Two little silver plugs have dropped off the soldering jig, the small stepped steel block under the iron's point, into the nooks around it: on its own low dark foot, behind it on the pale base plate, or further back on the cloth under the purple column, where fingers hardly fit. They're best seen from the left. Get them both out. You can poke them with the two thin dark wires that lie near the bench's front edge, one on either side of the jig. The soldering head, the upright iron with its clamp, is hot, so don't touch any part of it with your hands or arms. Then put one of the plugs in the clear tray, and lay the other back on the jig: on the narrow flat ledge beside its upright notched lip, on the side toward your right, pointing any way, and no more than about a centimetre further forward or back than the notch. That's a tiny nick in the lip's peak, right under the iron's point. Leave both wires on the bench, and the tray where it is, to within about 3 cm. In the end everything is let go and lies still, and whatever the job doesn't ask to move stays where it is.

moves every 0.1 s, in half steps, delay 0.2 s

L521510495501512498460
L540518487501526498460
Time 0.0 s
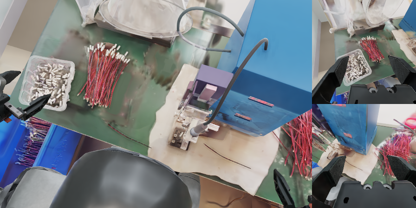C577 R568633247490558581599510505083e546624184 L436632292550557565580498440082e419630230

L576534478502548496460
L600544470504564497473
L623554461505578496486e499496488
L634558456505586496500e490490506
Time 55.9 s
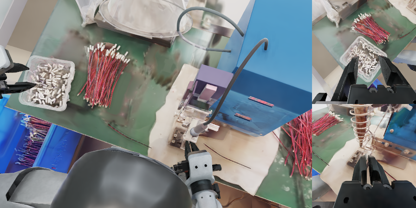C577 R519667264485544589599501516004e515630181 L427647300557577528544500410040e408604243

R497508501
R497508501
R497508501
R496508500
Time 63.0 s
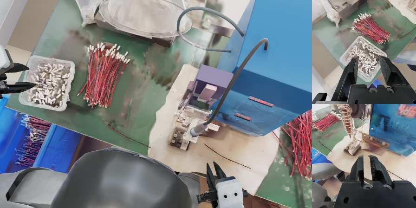C577 R531657250482548586598501520011e519616172 L427647300557577528544500410040e408604243

hold
hold
hold
hold
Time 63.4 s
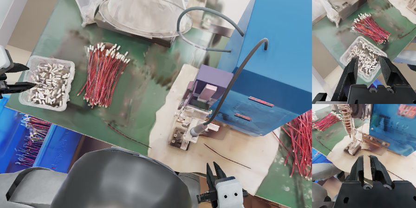C577 R531657250482548586598501520011e519616172 L427647300557577528544500410040e408604243

hold
hold
hold
hold
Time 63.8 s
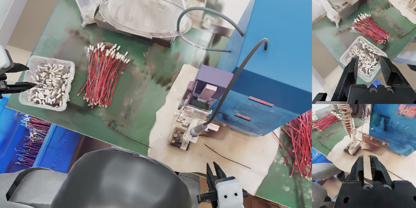C577 R531657250482548586598501520011e519616172 L427647300557577528544500410040e408604243

done
